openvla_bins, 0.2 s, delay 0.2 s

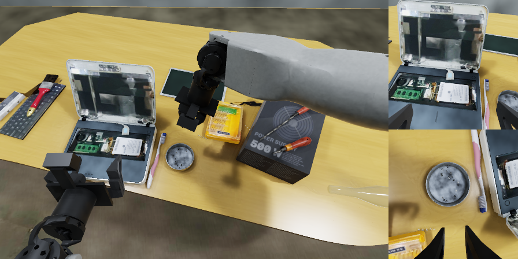R -16 -12 574, -29 68 68, -92 -39 0, 22. L -211 69 457, 0 -61 79, 100 -2 -2, 89. Camera 627, 2 -49 -87

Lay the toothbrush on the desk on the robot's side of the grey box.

112 138 136 134 125 119 62 128 128 128 128 128 128 251
